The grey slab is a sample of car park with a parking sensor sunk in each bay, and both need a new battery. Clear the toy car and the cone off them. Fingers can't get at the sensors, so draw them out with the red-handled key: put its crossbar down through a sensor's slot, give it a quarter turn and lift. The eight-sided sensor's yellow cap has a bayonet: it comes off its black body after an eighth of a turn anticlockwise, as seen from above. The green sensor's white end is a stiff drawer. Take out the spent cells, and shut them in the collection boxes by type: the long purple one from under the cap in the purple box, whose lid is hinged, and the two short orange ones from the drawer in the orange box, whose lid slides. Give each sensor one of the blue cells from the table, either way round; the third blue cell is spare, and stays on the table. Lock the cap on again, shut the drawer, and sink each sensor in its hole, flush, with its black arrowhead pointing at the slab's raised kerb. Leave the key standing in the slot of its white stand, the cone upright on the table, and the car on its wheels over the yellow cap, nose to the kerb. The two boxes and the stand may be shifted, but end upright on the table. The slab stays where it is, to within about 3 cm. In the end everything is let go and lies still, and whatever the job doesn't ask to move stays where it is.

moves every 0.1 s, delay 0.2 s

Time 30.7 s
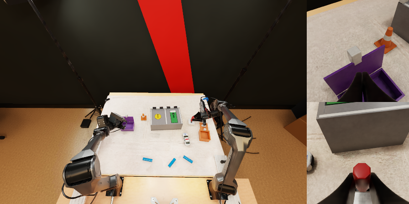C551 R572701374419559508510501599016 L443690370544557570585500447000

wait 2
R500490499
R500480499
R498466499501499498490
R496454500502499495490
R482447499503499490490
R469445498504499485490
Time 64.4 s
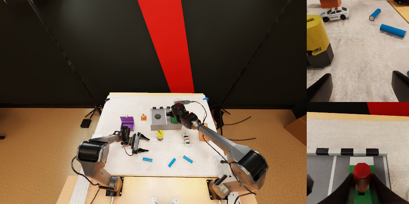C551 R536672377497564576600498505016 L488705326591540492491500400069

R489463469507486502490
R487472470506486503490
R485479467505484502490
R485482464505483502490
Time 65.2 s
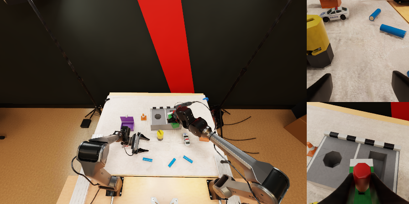C551 R531662362479564574596498529017 L488705326591540492491500400069

R485480467505484504490
R485481464505482503490
R487482468505485503490
R487483466505483503490
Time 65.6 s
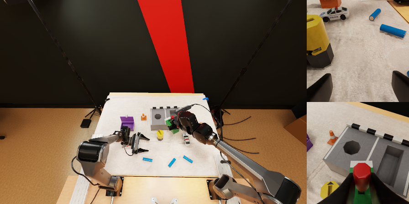C551 R527661350463564568588500548017 L488705326591540492491500400069

R486483463505482503490
R488483468505484503490
R486484465504483504490
R485485462504481504490
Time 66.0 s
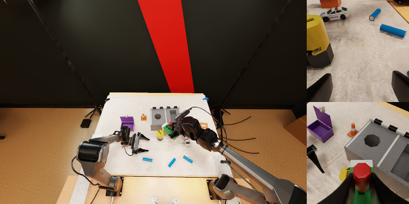C551 R523660339451564560577500564017 L488705326591540492491500400069

R488486469504484504490
R488492472504482504490
R487497474504480503490
R486508478504476503490
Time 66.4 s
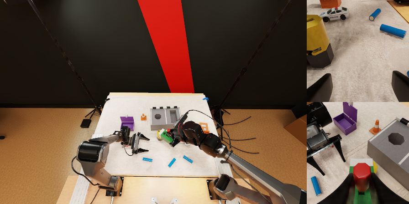C551 R519659328440563549564501577017 L488705326591540492491500400069

R486514485505475504490
R487521495505475505490
R488527505505477505490
R491521508505483504490
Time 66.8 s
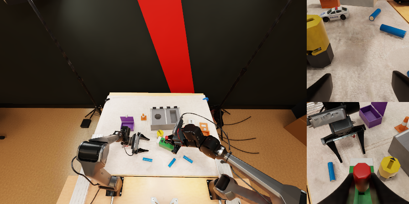C551 R516666320430564531542502591017 L488705326591540492491500400069

R491522509505483504490
R491522510505482504490
R491517510505484505490
R493517508505487504490
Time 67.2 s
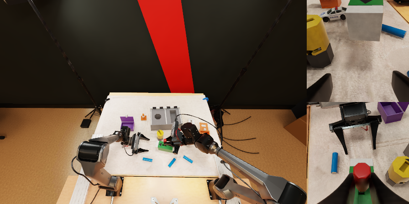C551 R514677322424563515522503597017 L488705326591540492491500400069

R493515506505491504490
R494512506504493504490
R495510504504495504490
R496507504503497504490
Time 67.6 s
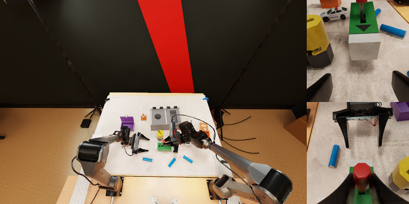C551 R513686323422562505509503600017 L488705326591540492491500400069

R496505503504498503490
R496504503503499503490
R496503503503499503490
R496502503503499503490
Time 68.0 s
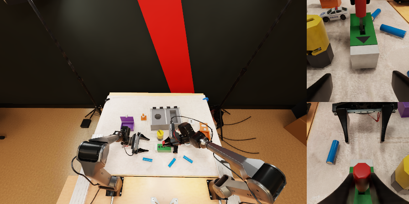C551 R513691323421562503506503600017 L488705326591540492491500400069

R496501503503499503490
R497500503503499503490
R497501502503500503490
R498501502503500502490
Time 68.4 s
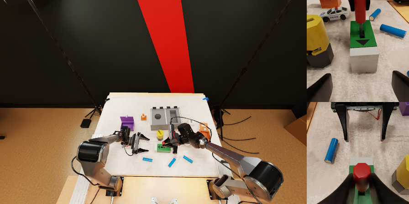C551 R512693324421561503505503600017 L488705326591540492491500400069

R499500502503500502490
R499500502
R499500502
R499500502
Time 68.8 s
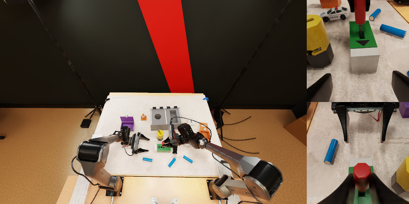C551 R512693324420560503505502600017 L488705326591540492491500400069

R499500502
hold
hold
hold
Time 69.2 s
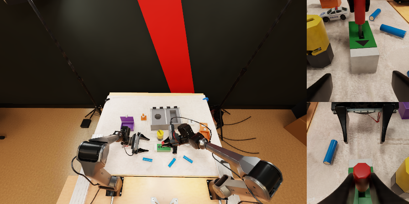C551 R512693324420559503505501600017 L488705326591540492491500400069

hold
hold
L505504498500498500500
L511508495500496501500
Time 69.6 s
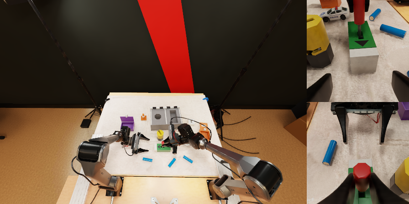C551 R512693324419559504505500600017 L488705326591540492491500400069

L516511493500495501500
L519511493500496501500
L517508496501496500500
L512505499
